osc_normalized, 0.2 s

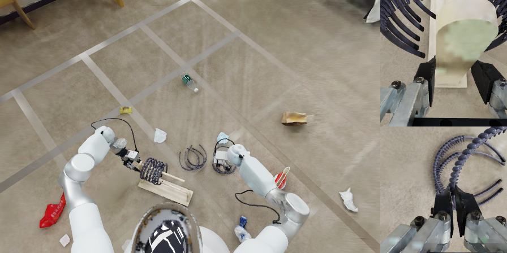R 510 -247 118, 12 7 -99, 99 -9 12, 5. L 456 232 164, -33 -56 -76, -93 34 16, 38. Camera 57 -30 1510, 45 0 -89, 3 -100 2

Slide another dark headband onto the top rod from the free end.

[-0.051, 0.063, 0.062, 0.089, -0.025, -0.053, 1.00, 0.000, 0.000, 0.000, 0.000, 0.000, 0.000, 1.00]
